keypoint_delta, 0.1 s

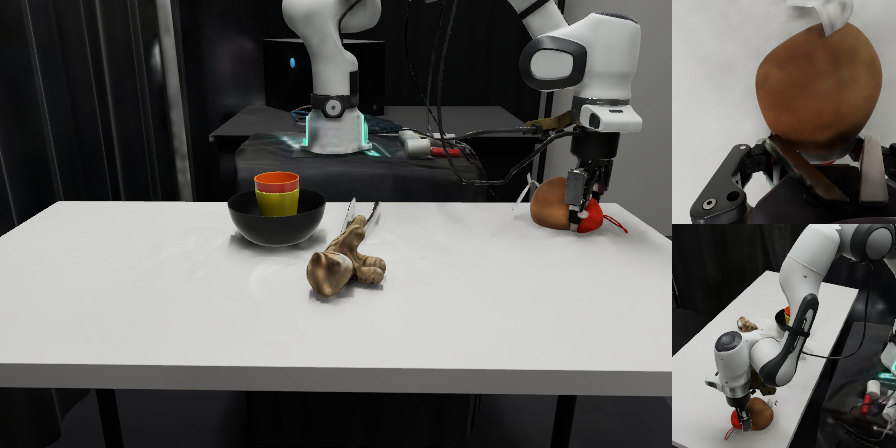R 447 347 979, 0 100 0, 70 0 72, 69. Camera 373, 0 34 94, 100 1 0

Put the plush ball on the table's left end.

R500500499488501490511501512
